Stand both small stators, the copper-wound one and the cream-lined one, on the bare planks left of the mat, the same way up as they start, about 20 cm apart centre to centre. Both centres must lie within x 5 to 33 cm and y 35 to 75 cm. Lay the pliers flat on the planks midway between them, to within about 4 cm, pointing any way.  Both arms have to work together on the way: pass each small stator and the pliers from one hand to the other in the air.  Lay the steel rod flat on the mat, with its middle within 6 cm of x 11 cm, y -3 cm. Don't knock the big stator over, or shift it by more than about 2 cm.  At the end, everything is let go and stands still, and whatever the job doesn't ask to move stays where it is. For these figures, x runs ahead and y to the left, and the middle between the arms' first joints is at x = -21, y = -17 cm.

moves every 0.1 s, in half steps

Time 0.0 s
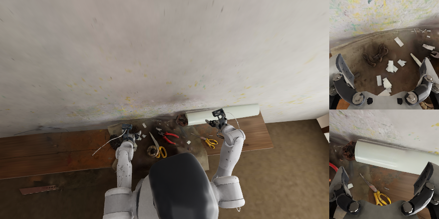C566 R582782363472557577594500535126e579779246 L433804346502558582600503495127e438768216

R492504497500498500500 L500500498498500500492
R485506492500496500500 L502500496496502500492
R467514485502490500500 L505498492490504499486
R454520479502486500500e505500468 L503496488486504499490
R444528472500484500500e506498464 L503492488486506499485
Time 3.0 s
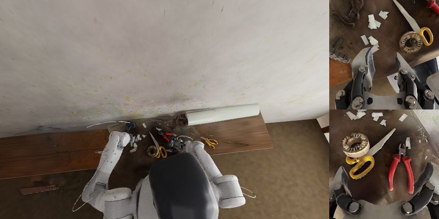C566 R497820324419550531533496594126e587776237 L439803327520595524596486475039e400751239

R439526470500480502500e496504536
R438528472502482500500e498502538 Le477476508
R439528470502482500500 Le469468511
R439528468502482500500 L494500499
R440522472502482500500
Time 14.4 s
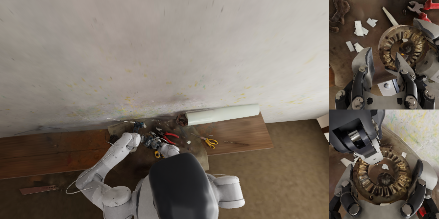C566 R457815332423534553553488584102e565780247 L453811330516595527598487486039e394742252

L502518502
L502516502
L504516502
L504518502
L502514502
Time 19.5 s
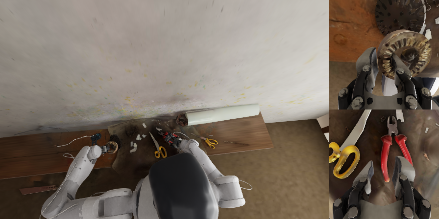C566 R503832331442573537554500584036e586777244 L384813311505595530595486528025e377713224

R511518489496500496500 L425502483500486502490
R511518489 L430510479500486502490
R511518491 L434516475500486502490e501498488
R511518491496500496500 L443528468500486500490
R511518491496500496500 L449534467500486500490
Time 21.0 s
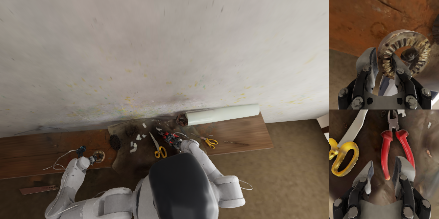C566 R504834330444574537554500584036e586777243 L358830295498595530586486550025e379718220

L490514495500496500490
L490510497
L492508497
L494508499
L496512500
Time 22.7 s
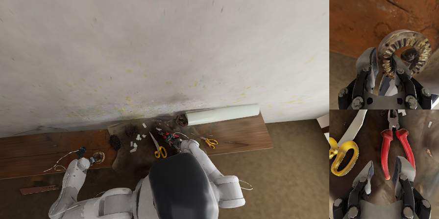C566 R505835329444574536554500584036e586777243 L357835294497595530585486551025e380722220

R494512503500498500500 L500508500
R487520509500496500500 L502518502
R483526512500496500500 L502524502
R485526511 L504528500500498500490
R487524509 L502528500
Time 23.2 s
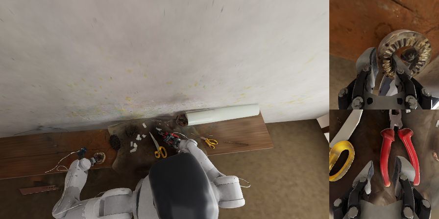C566 R503842331444575535552500585036e584778247 L356840294497595530584486552025e382727221

R489522507 L502528500502500502490
R489522505 L502526502
R492516503 L504526502
R494508503 L504526502
R496502504 L502520502
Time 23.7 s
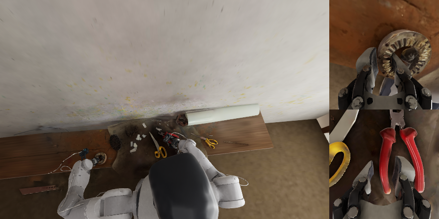C566 R501846332443575535552500585036e582778248 L356846294496595531585487552025e384732223

L502514502
R498502500500498500463 L502506504502500500515
R498502500500498500463 L504504502500500500515
R498502498500500502478 L504504498500500500512
R500502498500500500483 L505506494
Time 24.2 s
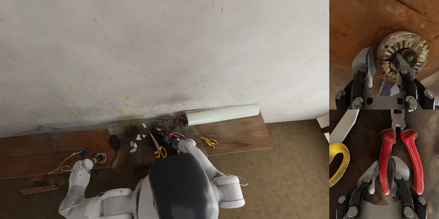C566 R501846332443574535552500586017e582778249 L356847295495594532584486552038e385733223

R500502496498500500483 L507508493
R500502498498500500483 L507506495
L507506495
R500494498 L507500493
R500486498 L507492491
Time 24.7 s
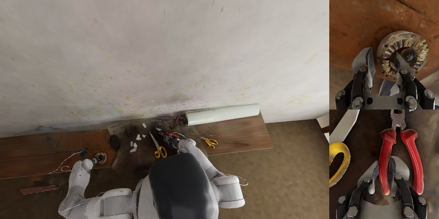C566 R501845332443575534552500586017e582778249 L356846295495594533584486552038e384732223

R500468500 L507476489
R500450504 L507462487
R497440508 L507458487
R497440506 L508458485
R497454506 L509472487
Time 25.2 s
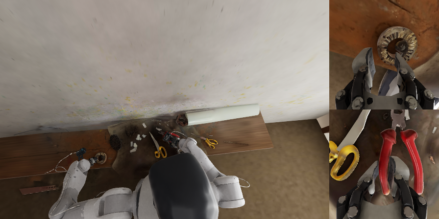C566 R501835331443575533552501586017e583778247 L356835293495594533584486552038e381722219

R497466508 L507484489
R499482506 L507498489
R499488506 L505504490
R500492504 L507506493
R500492504 L507506493
R500492504 L505506492
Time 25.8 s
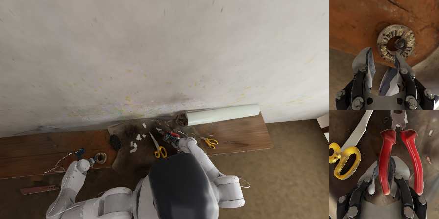C566 R501833331443575534551501586017e583778247 L356833293495594533585486552038e380719219

R499492506 L505506492
R500494504 L505506492
R500496504 L505506492
R498498504 L505506494
R498498502 L504506496
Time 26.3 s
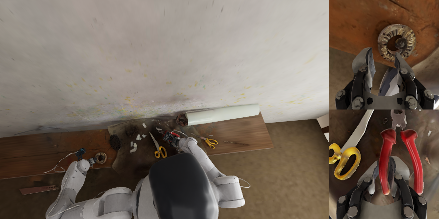C566 R501833332443575534552501586017e583778247 L356833292495594532584486552038e380719219

L504504496
L502504496
L502504496
L502504496
L502504496
L502502496
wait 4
R498496502504496500490 L504496504500504502500
R498494502506492501490 L509492511502506502500
R496490500512484499490 L518482524506514505500
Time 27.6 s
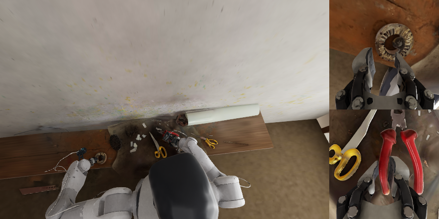C566 R500831332441573534548498588017e584777248 L358832294495594533586487549038e379718219

R494486499516478498490 L525472535509520509500
R490484497520474498490 L532466541511524509500
R488482499522472498490 L536464544511526509500
R488484497522470498490 L536462548511526509500
R486482499522470498490 L537462548511526509500
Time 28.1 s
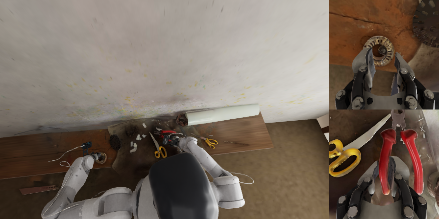C566 R497826332433567533525479594017e590775252 L366824304495590542596492528038e378713220

R486486499522470496490 L539462548513526509500
R484490498522470496490 L542464546513528509500
R482496498522472498490 L551470537511528509500
R482498498520472498490 L555474532511526509500
R482498498520470496490 L564482522511526509500
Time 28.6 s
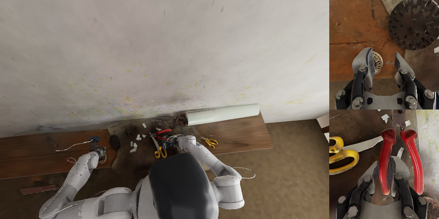C566 R491823331426561527500459591017e593773259 L378816314498585553600500503038e377711221

R482496502522470496490 L567488517513526509500
R482496500522472498490 L571490513511526509500
R482496498522472498490 L571492511509526509500
R484498500520474496490 L573490513511526507500
R486498503519476496490 L573488513513526507500
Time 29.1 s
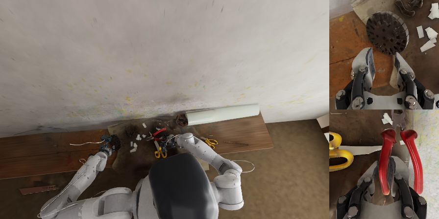C566 R485821330420558519477442578017e595770268 L395813317504579561597511480038e378712221

R492498503512484497490 L571490509511526509500
R498502504508490499490 L574492505511526509500
R502504504 L574492503511526507500
R506504505 L574494501511526507500
R506504503 L572492501511526509500
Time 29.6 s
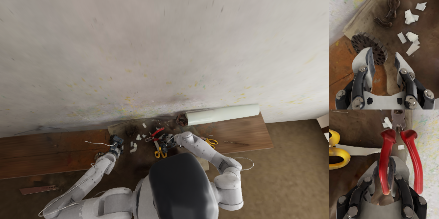C566 R484820331419557516471438573017e594768271 L410812318511574566589522460038e378715220

R504504502 L574492499511524507500
R504502502 L572492499511524507500e509530491
R504502502 L572494499511526507500e511532491
R504502502 L572494499511526507500
R504502502 L573494497511526509500
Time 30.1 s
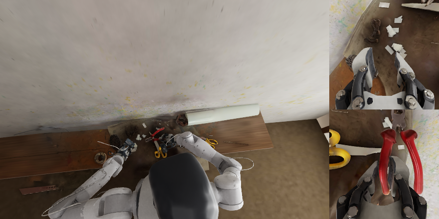C566 R484821331419557516471438573017e595768271 L430810318522567570573536442038e381722219

R504502502 L572494499511526509500
R504502502 L572494499509526507500
L570494501509524507500
L566494502511524509500
L542496502508516505500
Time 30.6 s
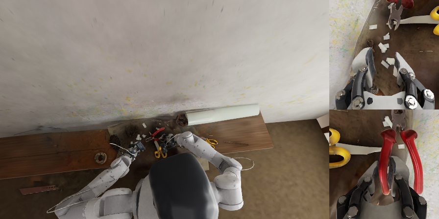C566 R484821331420557516471438573017e595768271 L446808317532563570556547432038e383729220

L536500504506514503507
L537500508507516507507
L538502506506516505500
L518502504504508502500
Re505494509 L514502505504506502500
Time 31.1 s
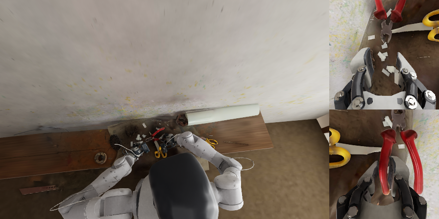C566 R484821331419557517471438573017e595768271 L454808318538561569546553428044e385732222

Re505494509 L518504506504508504500
L518502506504508504500
L514502505504508502500
L514504505502508502500
L514504503502508502500
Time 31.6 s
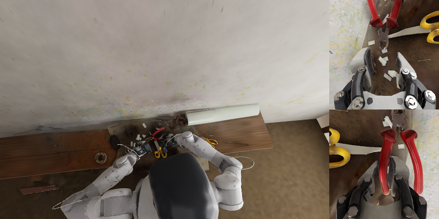C566 R484821331420557517471438573017e595767272 L458809319541560568539556427044e386734223

L514502505504506502500
L508502503
L504502502
hold
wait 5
L502502504
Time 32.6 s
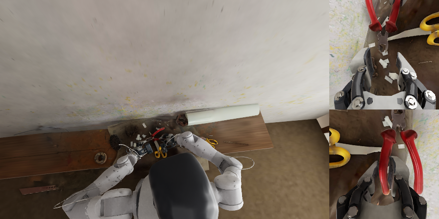C566 R484821331420557517471438573017e595767272 L459809320542560568537557427044e387736224

L503504508500502500500
L507510515498504498500
L510514521
L512516525
L512516523
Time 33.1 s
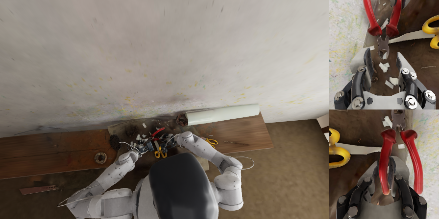C566 R484821331420557517471438573017e595767272 L462813324544560567536556426044e389740227

L512514519
L511512515
L507510511
L505508511
L507508511
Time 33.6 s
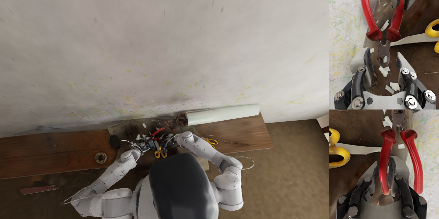C566 R484821331420557517471438573017e595767272 L463815327544560567536556426044e392744229

L507508511
L505506507
L505504507
L505506507
L504504504500502498460
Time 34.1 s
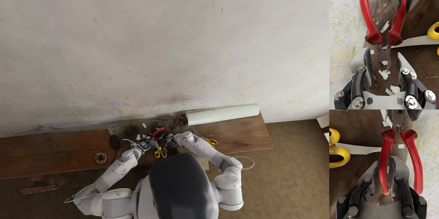C566 R484821331420557517471438573017e595767272 L465817329544560567536556426038e394746230

L502500500500502498460
L500500500500500500470
L502500498498500500475
L500500498498500500475
L500500498500500500475
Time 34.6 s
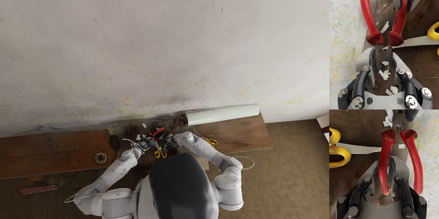C566 R484821331420557516471438573017e595767272 L465817330544560566536556425027e394746231

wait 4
R498500500500500500519
R500500500500500500519
R500500500500500500516
R500504496 L502496502
R500504496 L502496504
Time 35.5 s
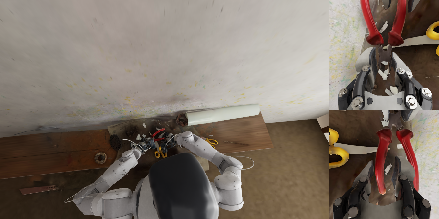C566 R484820331419557517472438573035e595767272 L465818329544560566536556425027e394746230

R501504494 L500498504
R501504494 L500498504
R507500495 L500496504
R515496493 L500496504
R529486491 L496494504
R542476486 L492492503
R545474490501498494500 L476486504
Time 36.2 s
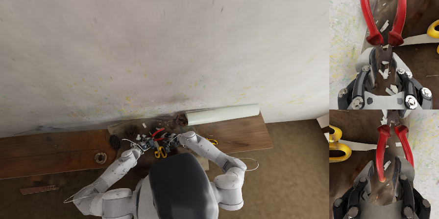C566 R490815330420557517471438573035e601765271 L463817329544561566536556425027e392744230

R547476495501496492500 L463480504
R539488510506492484500 L445476503500496498490
R534498523510490477500 L438474500500494496490
R527506533513486471500 L432478495498490496490
R525514537513484467500e494466560 L433482491497486494490
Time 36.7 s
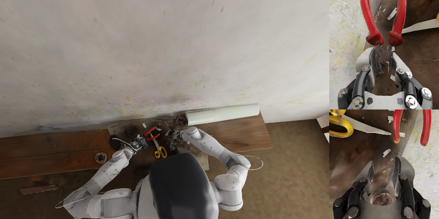C566 R498813334428568516457439566035e604761275 L450813329543560567540554426027e387737227

R522516540513486467500e490462565 L433486487497482492490
R524516541513484465500 L431488487497482494490
R524518539513484465505 L431490485497482494490
R520516538513484467505 L431488485497480492490
R522518538511484467500e478454556 L431494485495480491490
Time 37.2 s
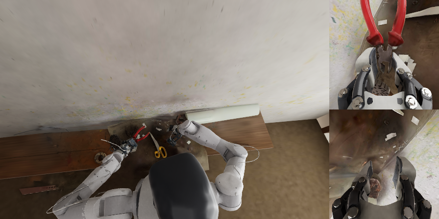C566 R503816346450585517430449550040e599752290 L431810324535560572558546433027e381725222

R524516541513486467500e478446560 L431496487495482491490
R530516545515484465500 L429498489497482494490
R528518541513484465500 L425502491497480494490
R528516541513486465500 L427504489497480492490e495480487
R526516541513486465500 L425504491497480494490e497480488
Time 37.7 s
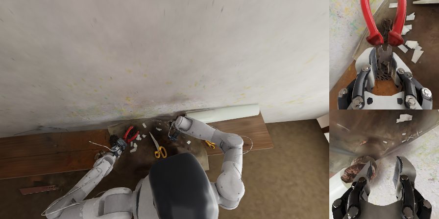C566 R508819357472593523412466533040e591740303 L414810321527560575572539443027e379717219

R530516543513484465500 L425504491495480493490
R532516543513484465500 L425504491495480493490
R532520543513486465500 L425504491497482494490
R530520543516486463500 L425504489497482494490
R530524541516486463500e438466522 L423504488495480493490
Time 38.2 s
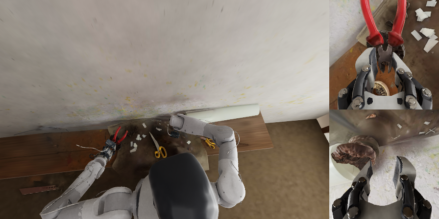C566 R514823367496594533402490517040e578730311 L396811318518562576584530455027e378712219

R532524541513486465500 L425502491495480493490
R532522539513486467500 L425502491497480494490
R529520535513488469500 L425502491497480494490
R520516522508492479500 L427504489497482494490
R517512514505496486500e464486502 L427504489497482494490
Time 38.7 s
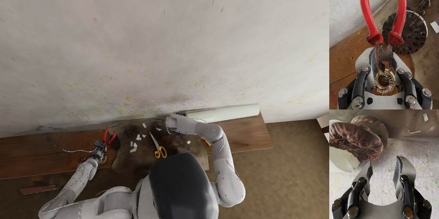C566 R518827375512590542401510507040e566727313 L378812315510565576593522469027e377709219

R513508507503498492500e476482504 L430510481497480492490
R511500509503498492500 L434512473497480492490
R512500505 L439518464495480493490
R508502501 L444522460495480493490
R508502501 L444524458497480494490e506512484
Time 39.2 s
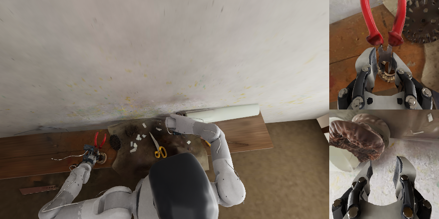C566 R518828376514589543401513506040e563725313 L364817307501567574598514486027e378709218

R508502501e488482503 L446526457497480492490
R508502501e485478505 L446526457497480492490
R509496507 L444522458497480494490
R510500503 L444524458495480491490
R506502501 L446524458495480491490
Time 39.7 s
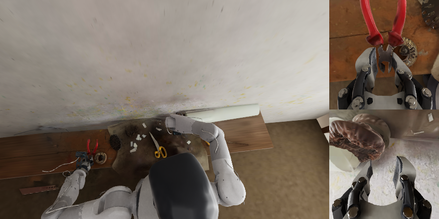C566 R519828376514589543401513506040e560722313 L351824295495571570600505502027e379713214

R506502501 L462512476498486498490
R506502501e484482502 L470510481500490498490
R508502501e482478502 L470516479498488496490
R511496507 L466516477498486496490
R512500505 L479506490500492498490
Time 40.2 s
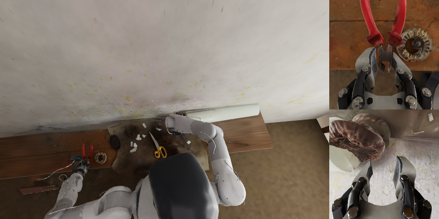C566 R519828376514589543401513506040e558720314 L344828289490573568599502512027e380717213

R506502501 L483510492500496498490
R506502499 L486514495500496498490
R506502501e484484500 L485516492
R506502501e480482500 L488510495500496500490
R511496507 L488508497
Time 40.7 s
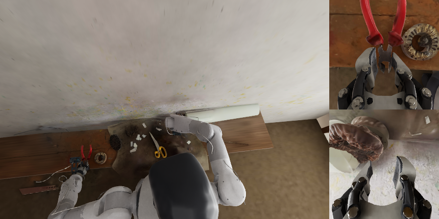C566 R518828375514589543401513506040e556718314 L341831287489573567599501515027e382721213

R512498505 L492504499500496498490
R508502501 L494508499
R508502501 L494510501
R508502501e484488498 L496512500
R508502501e484488498 L496504502
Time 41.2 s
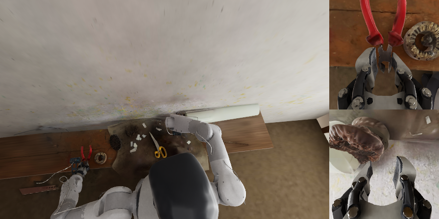C566 R518828375514590542401512507040e555717314 L341834287489574567599500516027e383724213

R509498507 L496500502
R510500503 L496498502
R506502501 L498498502
R506502501
R506502501
R506502501
R506502501
R506502501
R504500500
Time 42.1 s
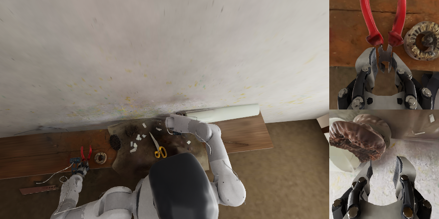C566 R519828376515589543401513506040e554716313 L341834287489574567599500516027e383724213

hold
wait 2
R504504502 L498504502
R504510504 L498508500
R505520509 L500516498
R505526511498500502500 L500524496
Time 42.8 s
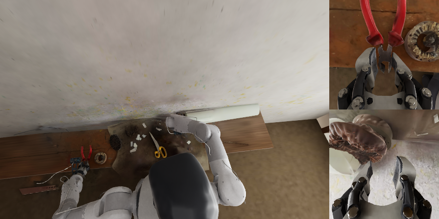C566 R520830377515589543401513506040e553718313 L340836287489573567599500516027e384727213

R505528511 L500528498
R505524511e479522492 L498528498
R503524508e479520490 L498526498
R505522511 L498526498
R505524509 L500526498
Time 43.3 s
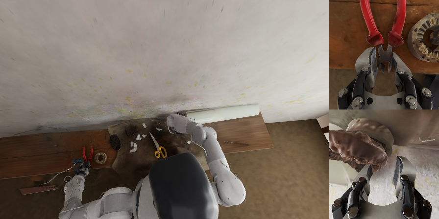C566 R521836380515589542401513507040e549724311 L341843287489573567599500516027e387734216

R503522510 L500526498
R503516508 L498520498
R502512504 L498514498
R500506502498500500460 L498506500500500498520
R498502500498500500460 L500504498498500498520
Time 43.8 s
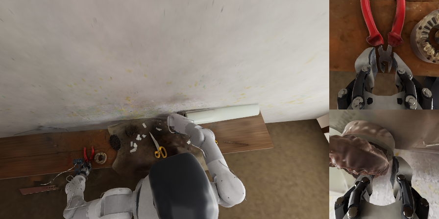C566 R522839381515590542401513507028e548728309 L340845287489573568599499517028e389738218

R498500500500500500473 L502504496498500500516
R498502500500500500475 L502504496
R498502500500500500475 L503504494
R500502498500498500475 L503504494
R500502498 L503504494
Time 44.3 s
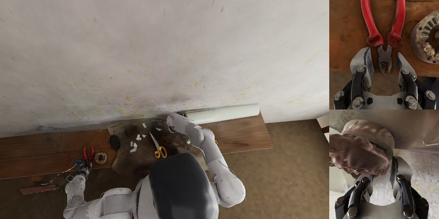C566 R522839381515590542401513507026e547728309 L340846287489573568599499517045e388737218

R496500498 L503498492
R492498497 L503492490
R482496496 L501474486
R471494493 L504462480
R465490491 L506456477
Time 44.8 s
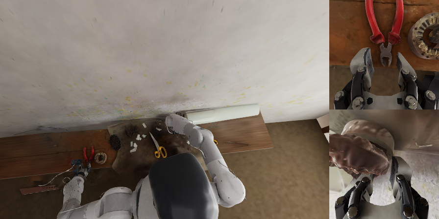C566 R519839380515590541401514506026e546729309 L340840285489573568598499517045e386731214

R463486488 L508458477
R460482480 L508470483
R459476472 L505482486
R459472466 L505494492
R465474468 L502500496
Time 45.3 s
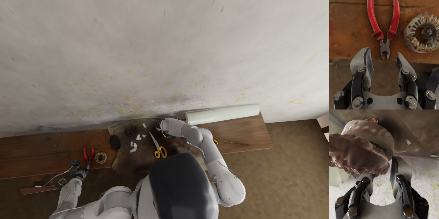C566 R510837370515590540401514506026e544725309 L341833282489573567599499517045e382722211

R472478477
R477480484
R481480490
R483480492
R484482494
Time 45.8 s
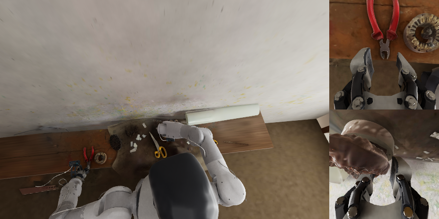C566 R505835363515590540401514506026e543722310 L341833282489573567599499517045e382722211

R488484499
R490486503e484484498
R490486503e482482496
R491482505506498499490
R493484505
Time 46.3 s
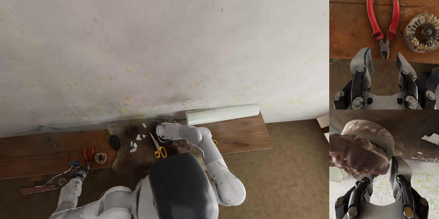C566 R503834361515590541401513506026e542720309 L341833282489573567599499517045e382722211

R493488505
R495488508
R497488512
R497488512
R499488514
R499488514
R499488514
R499488514
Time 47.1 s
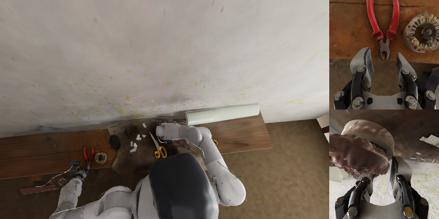C566 R503834360515590541401513506026e541720309 L341833282489573567599499517045e382722211

R499488514
R499492510
R499496506
R500498504
R500498504
